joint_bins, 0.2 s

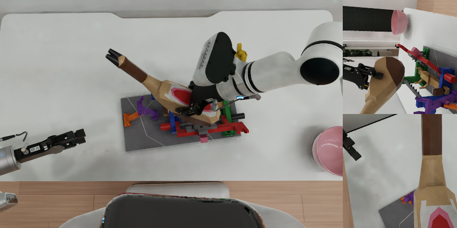R joints 47 83 -115 -97 85 71 -14, 315 -22 247, 4 57 -82, 94 -31 -16, 50. L joints 9 -88 86 59 -122 -93 -154, 232 241 220, 35 -88 -33, -10 31 -95, 58. Camera 145 3 861, 22 1 -98, -2 -100 -2

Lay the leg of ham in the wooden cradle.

148 128 122 140 129 140 111 39 128 128 128 128 128 128 128 255
